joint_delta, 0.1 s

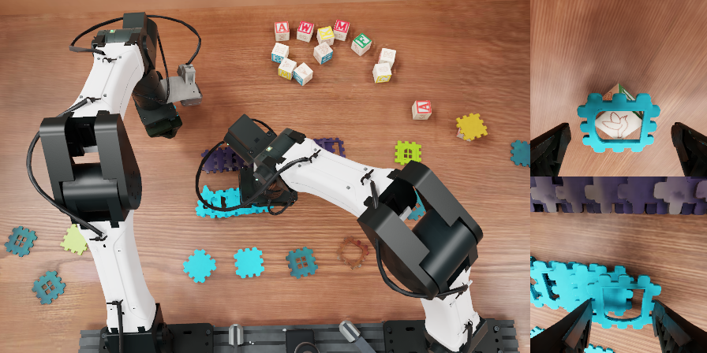R joints 46 120 79 -41 -9 43, 270 63 27, -2 22 -98, 6 -97 -22, 52. L joints 1 134 107 -64 0 68, 442 264 41, -3 0 -100, -92 -40 2, 79. Camera 34 33 887, 31 2 -95, -2 -100 -3

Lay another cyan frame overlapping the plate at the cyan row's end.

R500500500501500500496 L498501505499498502501
